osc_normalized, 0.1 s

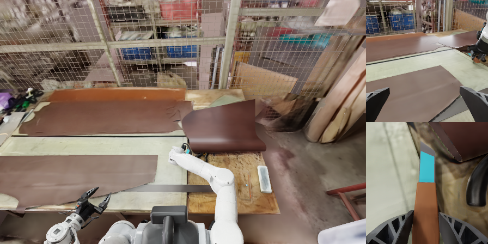R 571 -35 21, 47 -17 -87, -34 -94 0, 28. L 255 398 203, 89 -37 -27, -39 -92 -2, 80. Camera -129 -68 1154, 69 3 -73, 1 -100 -3

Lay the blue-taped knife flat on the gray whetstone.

[-0.109, 0.019, 0.070, 0.000, 0.000, 0.000, 0.54, 0.000, 0.000, 0.000, 0.000, 0.000, 0.000, -1.00]
